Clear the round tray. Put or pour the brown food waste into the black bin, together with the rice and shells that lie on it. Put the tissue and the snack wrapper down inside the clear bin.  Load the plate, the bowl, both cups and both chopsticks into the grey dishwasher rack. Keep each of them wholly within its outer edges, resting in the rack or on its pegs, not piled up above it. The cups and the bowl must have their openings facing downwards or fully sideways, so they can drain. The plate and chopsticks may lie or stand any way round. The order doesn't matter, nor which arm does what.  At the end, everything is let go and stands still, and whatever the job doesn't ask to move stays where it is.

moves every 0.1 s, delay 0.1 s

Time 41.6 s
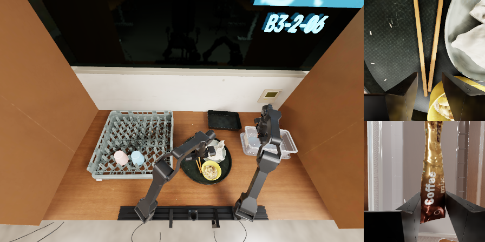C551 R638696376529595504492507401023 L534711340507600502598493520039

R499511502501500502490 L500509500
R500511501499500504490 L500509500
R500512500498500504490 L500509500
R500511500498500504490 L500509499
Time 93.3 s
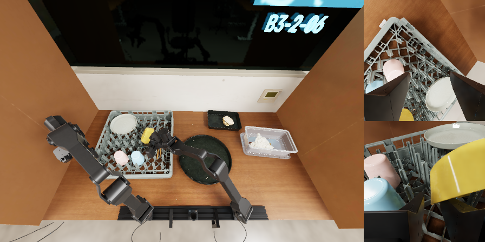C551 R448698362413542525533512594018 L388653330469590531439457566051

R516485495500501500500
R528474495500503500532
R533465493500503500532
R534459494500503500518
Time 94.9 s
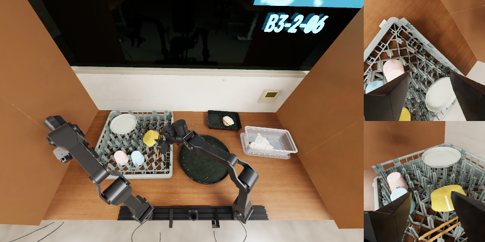C551 R470668356414541532539512591050 L388653330469590531439457566051

hold
hold
hold
hold
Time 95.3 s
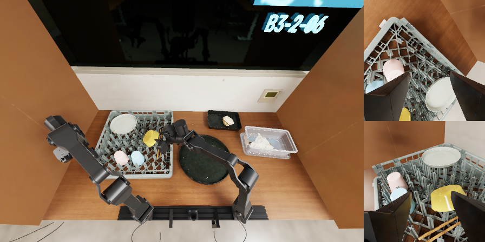C551 R470668356414541532539512591050 L388653330469590531439457566051

hold
hold
hold
hold
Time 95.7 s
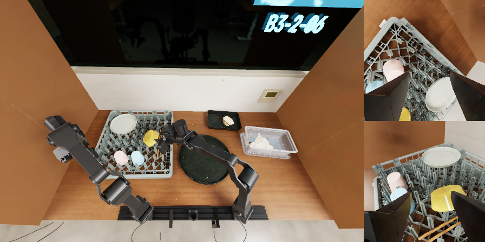C551 R470668356414541532539512591050 L388653330469590531439457566051

done
